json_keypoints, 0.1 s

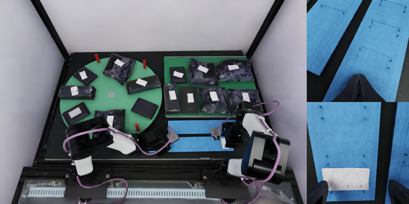R 178 -334 28, 2 12 -99, 100 4 2, 67. L 161 -69 16, 30 -67 -68, -92 -40 -1, 0. Camera -166 -7 965, 51 2 -86, 2 -100 -2
{"right": {"points": [175.7, -348.8, 146.8, 134.2, -335.8, 26.8, 221.2, -332.5, 28.6]}, "left": {"points": [125.1, 11.7, 97.3, 151.9, -72.7, 15.7, 170.2, -64.7, 15.8]}}

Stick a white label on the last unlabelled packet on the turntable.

{"right": {"points": [169.0, -348.8, 144.4, 124.1, -334.1, 26.0, 209.8, -330.6, 25.0]}, "left": {"points": [122.7, 14.9, 92.6, 148.0, -66.1, 7.1, 166.3, -58.1, 7.3]}}
